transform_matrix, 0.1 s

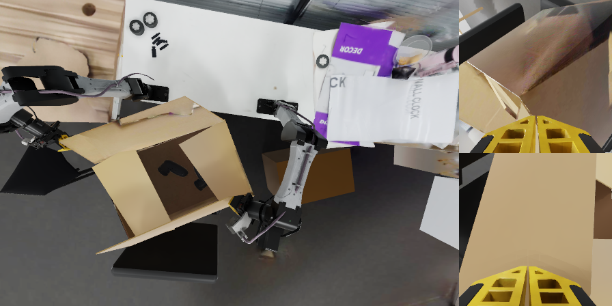R -395 -112 265, -12 73 -67, 75 51 43, 0. L -262 532 167, -63 -56 -54, 67 -5 -74, 0. Camera -115 -35 942, -13 -7 -99, 11 -99 6
right matrix: -0.654 0.746 -0.124 -0.395 0.445 0.513 0.734 -0.112 0.611 0.425 -0.667 0.265; gripper: 0.000
left matrix: -0.384 0.674 -0.631 -0.262 0.829 -0.048 -0.556 0.532 -0.406 -0.737 -0.541 0.167; gripper: 0.000

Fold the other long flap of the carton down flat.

right matrix: -0.673 0.736 -0.070 -0.371 0.497 0.520 0.695 -0.092 0.548 0.433 -0.716 0.246
left matrix: -0.399 0.553 -0.732 -0.237 0.832 -0.117 -0.542 0.506 -0.385 -0.825 -0.414 0.176
